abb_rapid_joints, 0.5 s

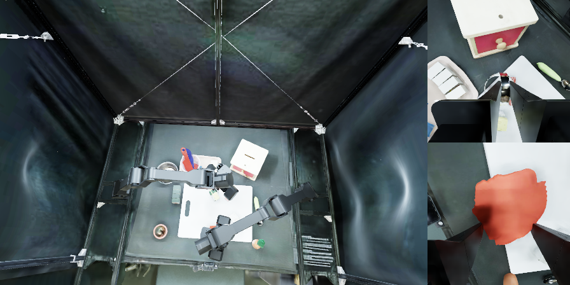R joints 21 140 122 -72 0 40, -211 -40 44, 0 0 -100, 97 -24 0, 65. L joints 4 124 109 -45 -15 -41, 41 -72 122, 25 -48 -84, -73 -67 16, 9. Camera -242 -27 1243, 40 2 -92, 2 -100 -1
T_ROB_R: MoveAbsJ [21.4,140.4,122.0,-71.9,-0.1,40.4], vmax, fine, tool0;
T_ROB_R: g_MoveTo 64.7;
T_ROB_L: MoveAbsJ [3.9,124.1,108.7,-45.1,-14.5,-41.5], vmax, fine, tool0;
T_ROB_L: g_MoveTo 9.0;

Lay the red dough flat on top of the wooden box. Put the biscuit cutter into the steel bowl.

T_ROB_R: MoveAbsJ [21.4,140.3,123.1,-72.9,-0.1,40.4], vmax, fine, tool0;
T_ROB_R: g_MoveTo 59.6;
T_ROB_L: MoveAbsJ [4.1,123.1,109.7,-47.0,-14.5,-41.3], vmax, fine, tool0;
T_ROB_L: g_MoveTo 3.0;
